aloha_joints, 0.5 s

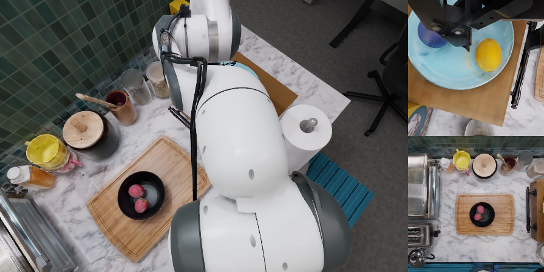R joints -26 24 -13 -89 6 113 -54, 533 -409 237, -1 0 -100, -26 97 0, 84. Camera 226 -72 943, 25 -25 -93, -72 -69 0
[-0.459, 0.423, -0.233, -1.555, 0.099, 1.969, -0.949, 0.99]

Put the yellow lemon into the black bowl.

[-0.465, 0.428, -0.227, -1.549, 0.101, 1.975, -0.951, 1.00]
